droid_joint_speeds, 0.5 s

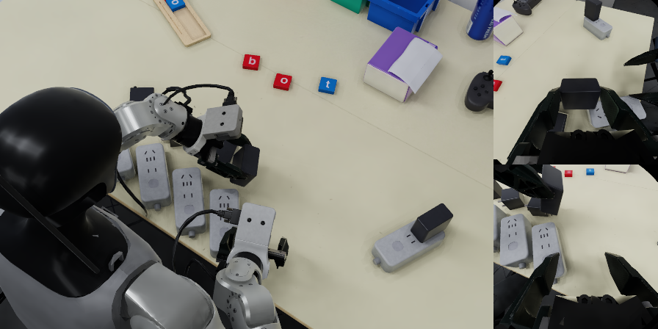R joints 5 -55 20 -52 67 40 -41, 224 -120 55, 74 25 -62, 33 -94 1, 71. L joints -45 15 -24 -20 -4 77 -41, 311 -32 95, 36 -70 -62, -89 -45 -1, 56. Camera -134 -335 966, 43 29 -85, 56 -83 0

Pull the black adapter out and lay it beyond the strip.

[-0.03, 0.01, -0.29, 0.30, 0.26, -0.09, -0.19, 0.14, -0.32, -0.02, -0.33, 0.68, 0.01, -0.21, -0.11, 0.38]
